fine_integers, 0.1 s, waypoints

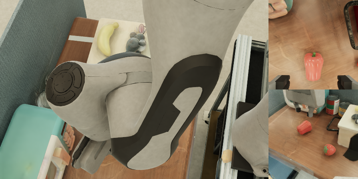R 330 89 91, -22 -11 -97, -30 -94 17, 65. Camera 241 316 796, 10 -43 -89, -97 -22 0
33040,8911,9054,29447,-4832,-2950,6529

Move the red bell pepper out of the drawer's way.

32614,8663,7422,29472,-4685,-2989,6514
